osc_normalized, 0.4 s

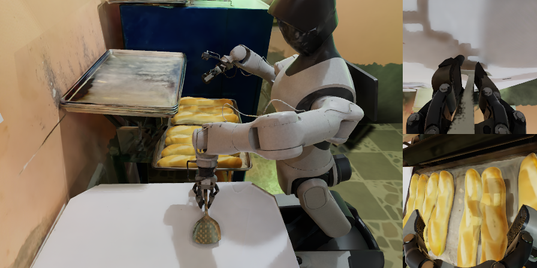R 410 -411 218, 80 31 -52, 8 -90 -42, 121. L 413 311 43, 4 48 -88, -100 9 0, 13. Camera 435 916 786, -1 -82 -57, -100 1 0

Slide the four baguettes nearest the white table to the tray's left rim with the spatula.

[0.000, 0.000, 0.000, 0.000, 0.000, 0.000, -1.00, 0.001, 0.008, -0.091, 0.003, -0.006, 0.000, 1.00]
